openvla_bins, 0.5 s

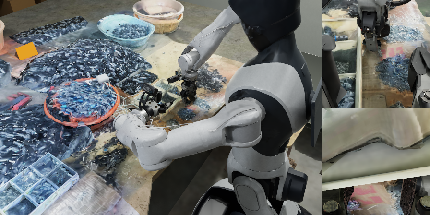R 141 -35 1447, 0 76 65, 79 -40 47, 42. L 23 -40 1263, 67 -48 56, 74 44 -51, 57. Camera 928, 1 -76 -65

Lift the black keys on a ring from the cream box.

128 128 128 128 128 128 0 128 128 128 128 128 128 124
